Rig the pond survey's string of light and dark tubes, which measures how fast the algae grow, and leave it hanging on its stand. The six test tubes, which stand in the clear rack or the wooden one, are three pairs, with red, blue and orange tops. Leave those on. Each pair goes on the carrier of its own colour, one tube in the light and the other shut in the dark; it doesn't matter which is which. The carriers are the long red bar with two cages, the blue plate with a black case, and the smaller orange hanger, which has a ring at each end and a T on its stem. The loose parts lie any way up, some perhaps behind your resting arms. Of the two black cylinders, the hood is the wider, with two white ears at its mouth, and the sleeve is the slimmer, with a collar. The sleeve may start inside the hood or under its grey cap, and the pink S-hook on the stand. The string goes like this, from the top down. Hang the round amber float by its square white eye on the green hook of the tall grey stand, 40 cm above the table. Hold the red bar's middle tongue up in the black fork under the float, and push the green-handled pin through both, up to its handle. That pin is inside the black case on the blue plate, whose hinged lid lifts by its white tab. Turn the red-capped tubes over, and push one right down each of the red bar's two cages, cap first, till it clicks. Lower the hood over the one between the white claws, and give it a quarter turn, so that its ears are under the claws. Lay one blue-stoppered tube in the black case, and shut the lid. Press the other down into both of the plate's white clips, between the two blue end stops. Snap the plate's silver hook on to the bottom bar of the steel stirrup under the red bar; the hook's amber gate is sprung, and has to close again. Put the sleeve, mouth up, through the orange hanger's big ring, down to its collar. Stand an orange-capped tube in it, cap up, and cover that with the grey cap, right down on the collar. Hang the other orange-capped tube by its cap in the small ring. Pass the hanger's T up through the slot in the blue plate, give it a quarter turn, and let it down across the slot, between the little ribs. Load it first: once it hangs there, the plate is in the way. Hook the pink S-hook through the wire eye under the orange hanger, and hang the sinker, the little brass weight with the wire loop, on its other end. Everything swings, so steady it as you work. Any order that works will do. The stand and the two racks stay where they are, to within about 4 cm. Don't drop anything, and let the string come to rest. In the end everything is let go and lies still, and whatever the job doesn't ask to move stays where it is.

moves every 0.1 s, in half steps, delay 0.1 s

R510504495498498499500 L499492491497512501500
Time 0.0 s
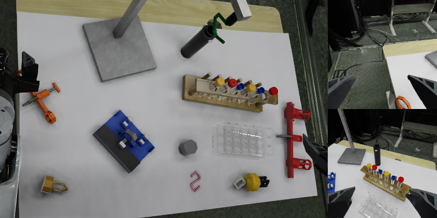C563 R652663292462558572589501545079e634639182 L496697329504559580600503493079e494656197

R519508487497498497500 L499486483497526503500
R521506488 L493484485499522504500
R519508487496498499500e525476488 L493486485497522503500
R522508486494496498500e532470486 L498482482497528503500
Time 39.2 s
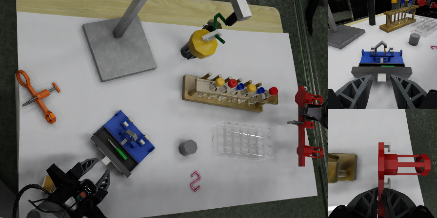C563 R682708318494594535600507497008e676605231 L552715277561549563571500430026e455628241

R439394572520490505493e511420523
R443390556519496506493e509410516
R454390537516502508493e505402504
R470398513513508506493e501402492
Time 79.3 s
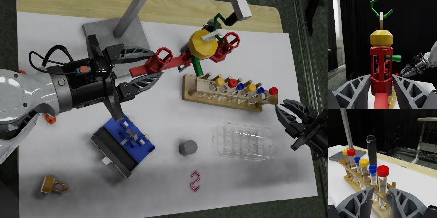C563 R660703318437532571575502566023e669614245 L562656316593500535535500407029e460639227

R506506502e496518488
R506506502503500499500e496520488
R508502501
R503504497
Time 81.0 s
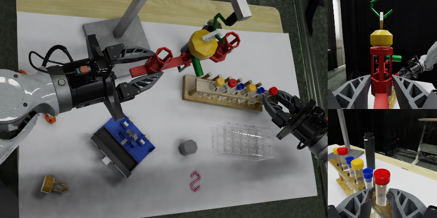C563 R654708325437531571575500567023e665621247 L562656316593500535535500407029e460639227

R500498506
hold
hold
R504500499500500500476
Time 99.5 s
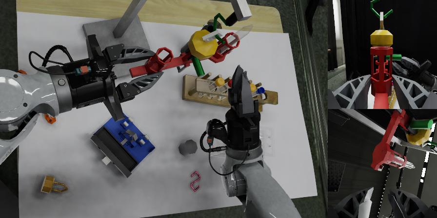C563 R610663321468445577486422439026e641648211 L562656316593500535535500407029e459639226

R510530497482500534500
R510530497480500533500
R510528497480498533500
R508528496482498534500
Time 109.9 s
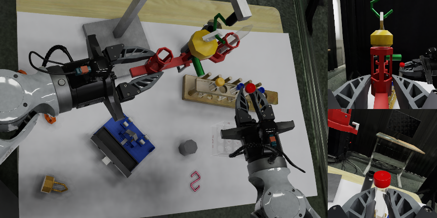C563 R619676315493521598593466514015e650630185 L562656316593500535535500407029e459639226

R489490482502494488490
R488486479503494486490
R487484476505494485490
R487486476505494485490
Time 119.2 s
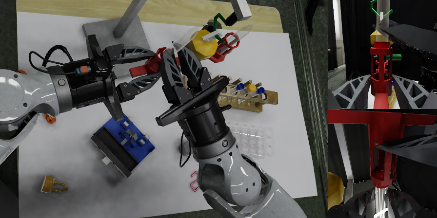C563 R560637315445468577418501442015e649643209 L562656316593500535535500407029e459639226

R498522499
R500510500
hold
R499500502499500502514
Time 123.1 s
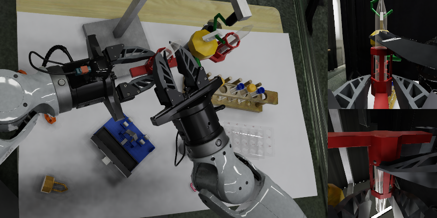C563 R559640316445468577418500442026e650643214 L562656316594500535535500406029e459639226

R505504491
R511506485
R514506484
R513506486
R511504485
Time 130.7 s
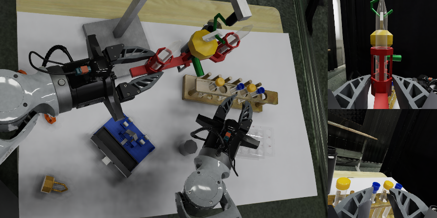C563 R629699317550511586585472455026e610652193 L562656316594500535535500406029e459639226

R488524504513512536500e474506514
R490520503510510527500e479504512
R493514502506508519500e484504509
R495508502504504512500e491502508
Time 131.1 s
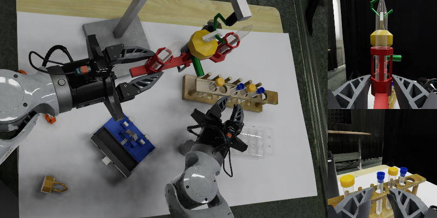C563 R627704317554516583584496446026e605653196 L562656316593500535535500407029e459639226

R497502503e497502503
hold
hold
hold
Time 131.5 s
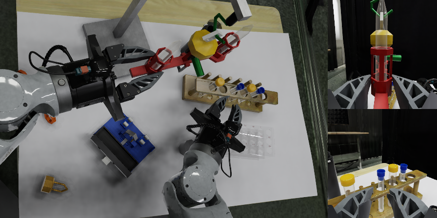C563 R627704317554517582583500445026e604653196 L562656316593500535535500407029e459639226

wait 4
R505502510
R513504519
R519504525
R516502522
R516502522
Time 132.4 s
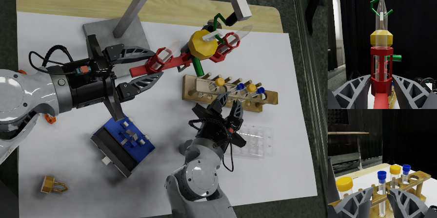C563 R628705320554517582583501445026e605654199 L562656316593500535535500407029e459639226

R518504523
R519504524
R518504523
R516504522
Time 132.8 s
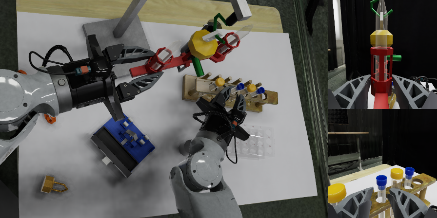C563 R631706324554517582583501445026e606655203 L562656316593500535535500407029e459639226

R510502514
R504500506
hold
hold
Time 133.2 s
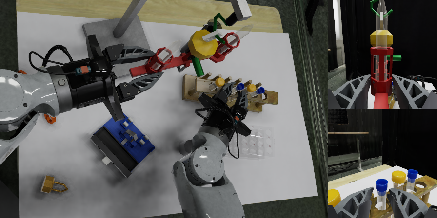C563 R633706327554517582583501445026e606656205 L562656316593500535535500407029e459639226

R502500501498500499474
R500500500498500499474
R500498500500502500487
R500498500500502500489
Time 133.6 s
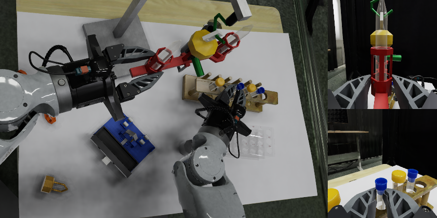C563 R633707327554518582583500445012e607656205 L562656316593500535535500407029e459639226

R500498500500500500489
R500498500500500500489
R500486500
R501476498
R501470498
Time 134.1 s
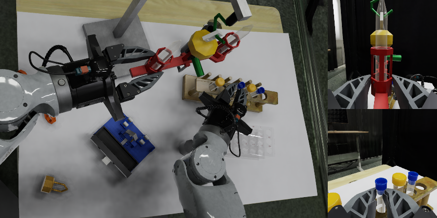C563 R633705328554518582583500445012e606656205 L562656316593500535535500407029e459639226

R501472498
R501470498
R499470497
R499468497
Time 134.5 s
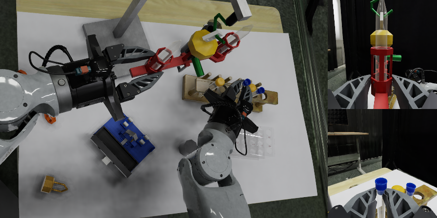C563 R633699328554518582583500445012e607655203 L562656316593500535535500407029e459639226

R499468497
R499478496
R499478497
R499476497
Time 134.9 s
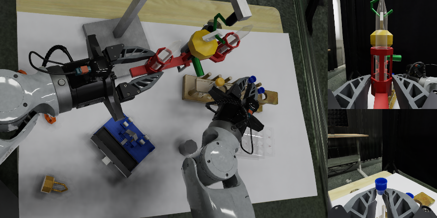C563 R633694328554518582583500445012e607655201 L562656316593500535535500407029e459639226

R501468498
R501470498
R499470497
R499476497
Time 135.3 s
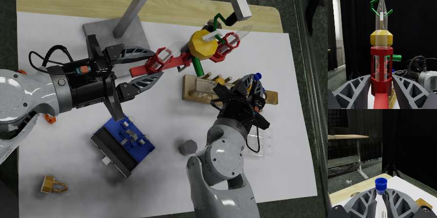C563 R633689328554518582583500445012e607654199 L562656316593500535535500407029e459639226

R499488497
hold
hold
hold
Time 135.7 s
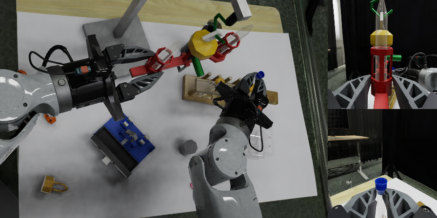C563 R633686328554518582583500445012e607654198 L562656316593500535535500407029e459639226

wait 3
R493502489501492492490
R486504480501484484490
R483508475498480480490
R483510475498480482490
R483508475499480483490
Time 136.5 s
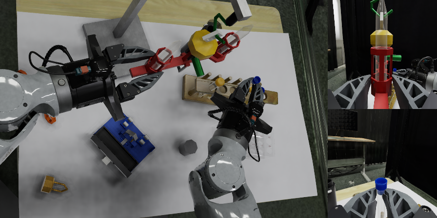C563 R631686324549513586587492452012e611652194 L562656316593500535535500407029e459639226

R482506477500482481490
R483508475498482480490
R481510475498480480490
R483510475498480482490
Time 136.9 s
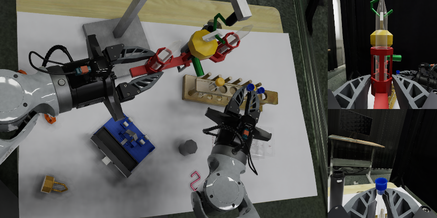C563 R627687319537506593591479465012e618649189 L562656316593500535535500407029e459639226

R483510475498480482490
R481508476498480480490
R482510477498482480490
R482508477500480481490
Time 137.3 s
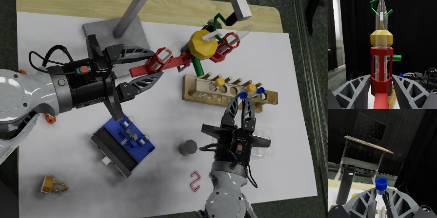C563 R623688315525502597591466478012e624645186 L562656316593500535535500407029e459639226

R482508477501478479490
R484510480498482480490
R483512482498482480490
R481510481501480479490
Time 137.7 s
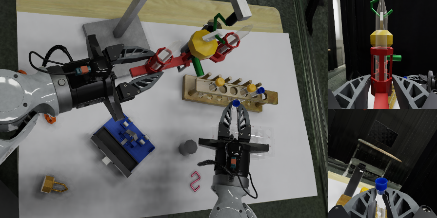C563 R619689311511499599588453490012e629643184 L562656316593500535535500407029e459639226

R487510483499484483490
R485510482500482481490
R481508481501478477490
R489508483499484483490
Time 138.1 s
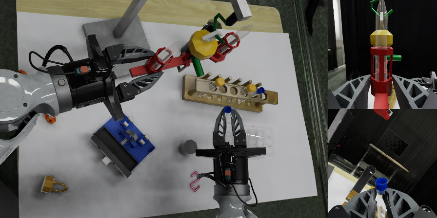C563 R616690307497498600581441501012e634640184 L562656316593500535535500407029e459639226

R486508485500484481490
R481510483501480477490
R488510485501484484490
R488508485502484482490
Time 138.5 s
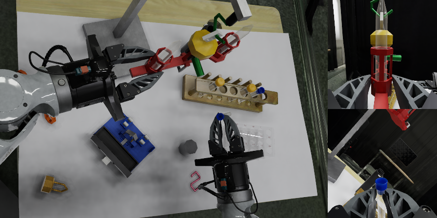C563 R612692304485498599571430510012e639638185 L562656316593500535535500407029e459639226

R481508483502478475490
R487508487499484483490
R489510488501484484490
R480512485502478475490
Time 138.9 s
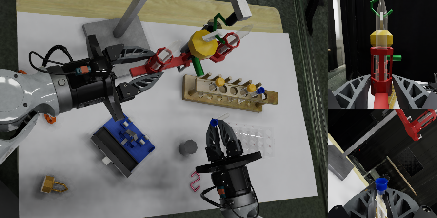C563 R609693301473500596559421517012e643636186 L562656316593500535535500407029e459639226

R489508490502484482490
R487508489501484484490
R481510483501478477490
R489508488502486482490
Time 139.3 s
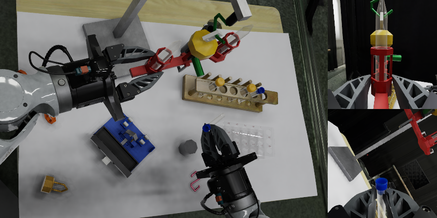C563 R605694299460503592545413522012e647634187 L562656316593500535535500407029e459639226

R487508489502484482490
R480510485502478475490
R488508492501484484490
R487508489501484484490
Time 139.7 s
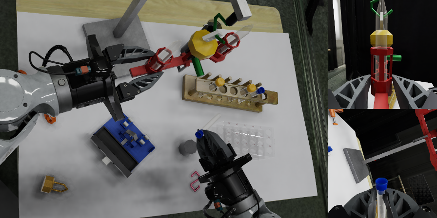C563 R602696296450508586528407525012e651632189 L562656316593500535535500407029e459639226

R480510485502478475490
R488506492502486482490
R486508491502484482490
R480512485502478475490
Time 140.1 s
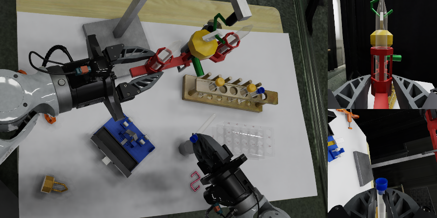C563 R599698294441514580513404526012e654630191 L562656316593500535535500407029e459639226

R488506492501486484490
R486506491501484484490
R480512485502478475490
R488506492504484482490
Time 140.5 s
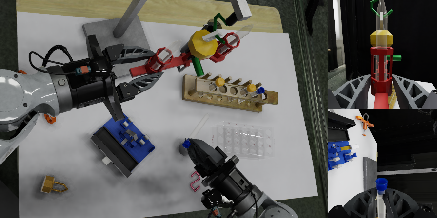C563 R595699291434522572495403525012e658628194 L562656316593500535535500407029e459639226

R486506491503484484490
R481510487504478476490
R479510488503474472490
R477508486503474472490
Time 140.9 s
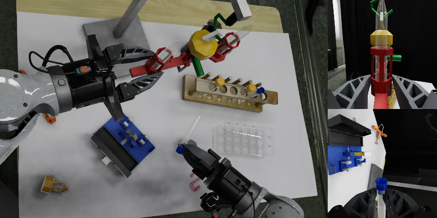C563 R592701289429529564480404521012e661625196 L562656316593500535535500407029e459639226

R477508486506474470490
R477510486506474470490
R479510488505474472490
R478508490505474472490
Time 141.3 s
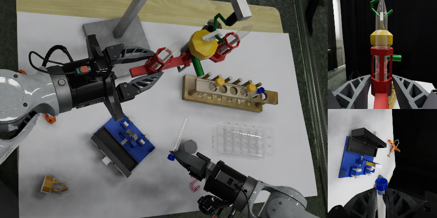C563 R587704285426545550454412511012e665622202 L562656316593500535535500407029e459639226

R477508488503474472490
R477506488503474472490
R476508490505472472490
R478508490505472472490
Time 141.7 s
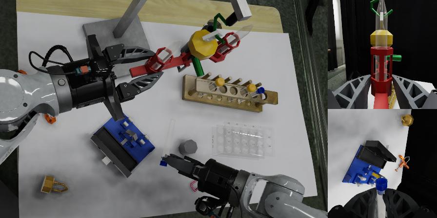C563 R583707282429559538436424498012e668621207 L562656316593500535535500407029e459639226

R479508493505474472490
R477506492505474474490
R477508494505472474490
R478508497505472472490
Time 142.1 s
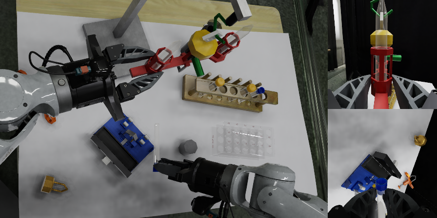C563 R579710279436572526423438483012e668623212 L562656316593500535535500407029e459639226

R477506499507474475490
R475506498506474477490
R477508499505472474490
R476506502504472476490
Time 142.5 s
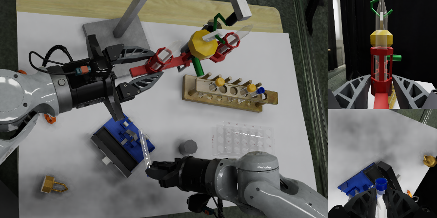C563 R576712277446582518418453467012e665628216 L562656316593500535535500407029e459639226

R483502507505484487490
R487504508505486487490
R490510503502480482490e490512549
R487506506503482486490e494506555
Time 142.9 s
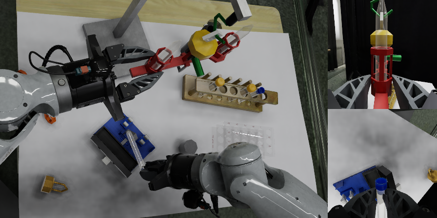C563 R573714276456589512418466454012e661634220 L562656316593500535535500407029e459639226

R497506514502484488490
R499508515499486489490
R497506516499486491490e495500547
R497506514501488492490e499492552
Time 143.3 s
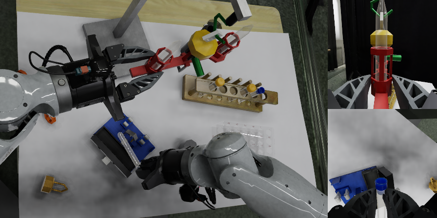C563 R570715277463593505422472443012e659636230 L562656316593500535535500407029e459639226

R504506518503488491490
R504504514502492494490
R501502511499496497490
R501504509499494497490e502486537
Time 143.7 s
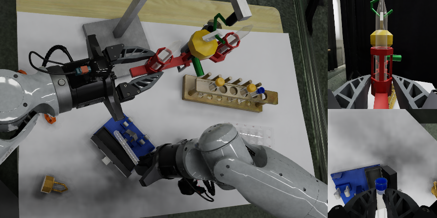C563 R570716279467594503425476438012e658635237 L562656316593500535535500407029e459639226

R501504509499494497490e503482546
R508504513500494494490
R504502514499494496490
R501504511501494496490e497488533
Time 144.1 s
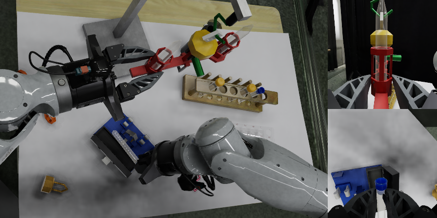C563 R570717280468595501427476435012e658633243 L562656316593500535535500407029e459639226

R501504511501494496490e500482538
R506504513500494494490
R506502515499494496490
R502504511499494497490
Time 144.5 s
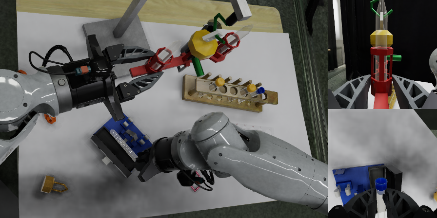C563 R570718281470596499429477433012e657631248 L562656316593500535535500407029e459639226

R502504511499494496490e497482535
R501502509e499476540
R504500512
R508500509
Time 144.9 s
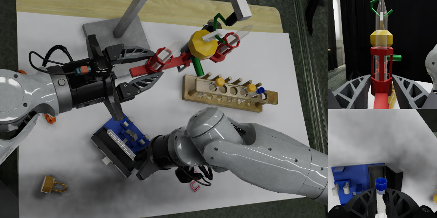C563 R569719282472596497432478430012e656629253 L562656316593500535535500407029e459639226

R505500504
R505500504
R503500503
R503500503
R503500503
R503500503
R503500503
R503500503
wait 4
R498512499
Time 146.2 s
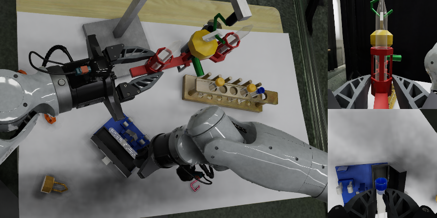C563 R570719283473596497432479430012e656629254 L562656316593500535535500407029e459639226

R494524498
R487528494
R488524492e488496521
R490524492e489492526
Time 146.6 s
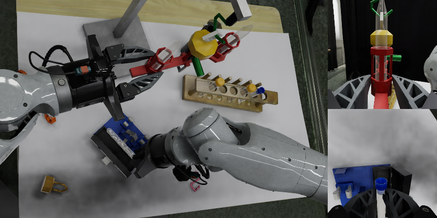C563 R569723283473596498431479431012e655630255 L562656316593500535535500407029e459639226

R494526500
R494516500
R494514498
R494516498
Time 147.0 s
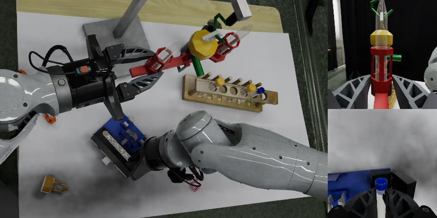C563 R568727282473596498431479430012e653630257 L562656316593500535535500407029e459639226

R497512497e495494515
R498504495e497492514
hold
hold
